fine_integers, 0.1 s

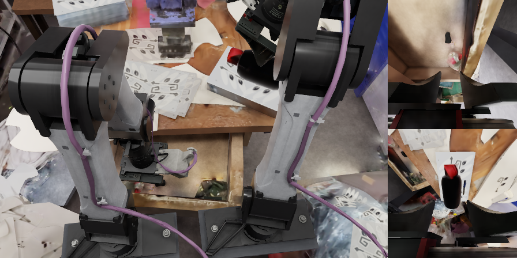R 372 -212 171, 16 28 -95, 84 -55 -2, 86. L 188 125 -46, -2 -5 -100, -98 21 0, 50. Camera -116 3 699, 48 -5 -87, -10 -99 0
37220,-21169,17123,-25859,-13924,-4192,8633,18837,12518,-4645,19453,-24080,476,5049

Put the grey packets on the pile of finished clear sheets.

37287,-21200,17867,-25931,-14018,-4427,8680,18669,14139,-5441,19216,-24848,-35,5162
